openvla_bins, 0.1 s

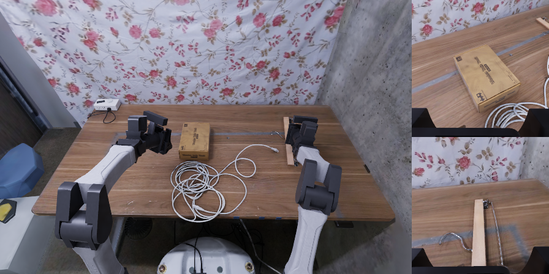R 424 6 1043, 18 -39 90, 98 12 -15, 45. L -164 36 896, 44 -15 88, 86 35 -37, 39. Camera 837, -2 -70 -71

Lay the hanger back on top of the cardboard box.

129 128 131 127 128 128 161 128 128 128 128 128 128 135
